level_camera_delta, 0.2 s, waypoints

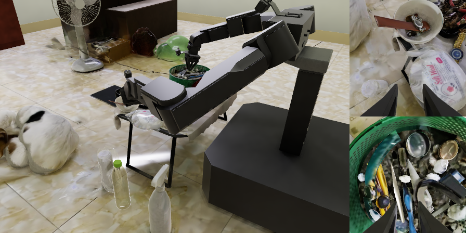R 85 588 1525, -20 98 -5, -28 0 96, 27. L -185 548 1019, -26 77 59, 91 0 41, 32. Camera 675, 0 52 86, 100 0 0

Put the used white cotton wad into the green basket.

R529464490496519517501 L500500500500500500501
